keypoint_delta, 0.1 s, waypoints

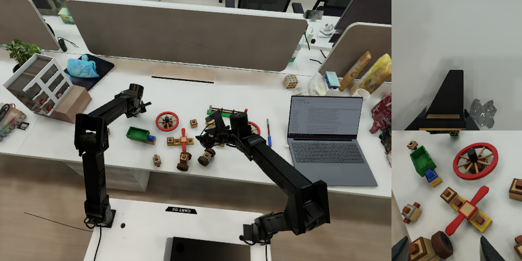R 45 728 428, -76 52 39, 61 37 70, 61. L -292 867 644, -21 87 44, 91 0 42, 31. Camera 888, 2 85 52, 100 -2 0

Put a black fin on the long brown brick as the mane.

R500499501498498496503502502 L525468475495486512549489543
